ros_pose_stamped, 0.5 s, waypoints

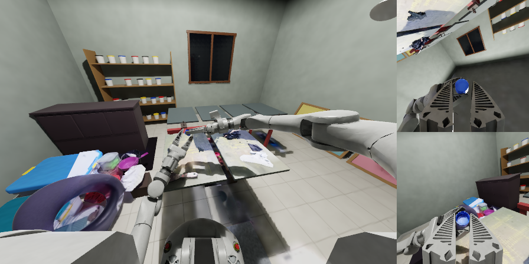R 477 88 245, 7 97 -24, 95 -14 -29, 41. L 472 98 236, 84 -37 39, 17 87 46, 59. Base. Camera -119 26 590, 86 0 -50, 0 -100 0
right_pose: {position: {x: 0.4769, y: 0.0882, z: 0.2452}, orientation: {x: -0.653, y: -0.443, z: -0.380, w: 0.483}}
right_gripper: {position: 0.0407}
left_pose: {position: {x: 0.4720, y: 0.0981, z: 0.2356}, orientation: {x: 0.249, y: 0.495, z: 0.044, w: 0.831}}
left_gripper: {position: 0.0588}
base: {forward: 0.0000, left: 0.0000, turn_left: 0.000}

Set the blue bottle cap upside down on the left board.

right_pose: {position: {x: 0.4770, y: 0.0883, z: 0.2455}, orientation: {x: -0.653, y: -0.443, z: -0.380, w: 0.483}}
right_gripper: {position: 0.0332}
left_pose: {position: {x: 0.4742, y: 0.0968, z: 0.2331}, orientation: {x: 0.251, y: 0.497, z: 0.045, w: 0.830}}
left_gripper: {position: 0.0354}
base: {forward: -0.0001, left: -0.0001, turn_left: 0.001}
